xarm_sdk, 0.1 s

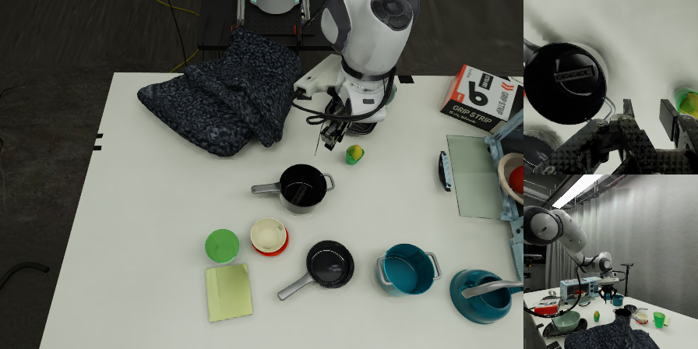R 709 120 158, 7 -7 -99, -74 67 -10, 30. Camera 1143 -62 840, -45 1 -89, 0 100 1
arm.set_servo_cartesian([708.6, 119.7, 157.7, -174.2, -0.2, -132.1])
arm.set_gripper_position(294)

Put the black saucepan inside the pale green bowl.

arm.set_servo_cartesian([717.6, 111.1, 155.8, -174.5, -0.2, -129.1])
arm.set_gripper_position(293)
